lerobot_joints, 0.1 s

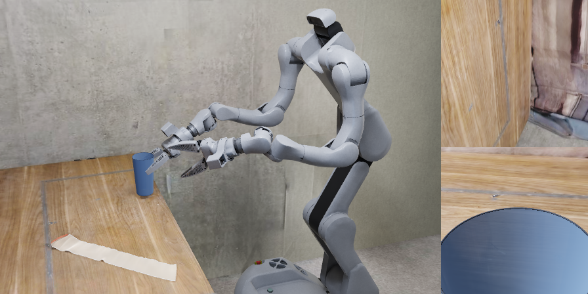R joints -45 -6 -7 -103 6 -47 3, 712 -161 135, 85 15 -50, 17 -98 0, 93. L joints 57 4 -6 -115 -117 26 46, 629 88 246, 80 -50 -32, 37 0 93, 119. Base. Camera 987 1728 912, -29 -89 -34, -95 31 0
{"right_j1.pos": -45.1, "right_j2.pos": -6.1, "right_j3.pos": -6.5, "right_j4.pos": -103.4, "right_j5.pos": 5.6, "right_j6.pos": -47.2, "right_j7.pos": 2.7, "right_grip.pos": 78, "left_j1.pos": 56.7, "left_j2.pos": 4.2, "left_j3.pos": -5.9, "left_j4.pos": -114.9, "left_j5.pos": -117.4, "left_j6.pos": 25.9, "left_j7.pos": 45.9, "left_grip.pos": 99, "forward.pos": 0.0, "left.pos": 0.0, "turn_left.pos": 0.0}

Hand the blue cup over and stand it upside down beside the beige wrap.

{"right_j1.pos": -44.8, "right_j2.pos": -6.1, "right_j3.pos": -6.3, "right_j4.pos": -105.4, "right_j5.pos": 5.6, "right_j6.pos": -49.4, "right_j7.pos": 2.7, "right_grip.pos": 73, "left_j1.pos": 56.7, "left_j2.pos": 4.2, "left_j3.pos": -5.9, "left_j4.pos": -114.9, "left_j5.pos": -117.4, "left_j6.pos": 25.9, "left_j7.pos": 45.9, "left_grip.pos": 99, "forward.pos": 0.0, "left.pos": 0.0, "turn_left.pos": 0.0}
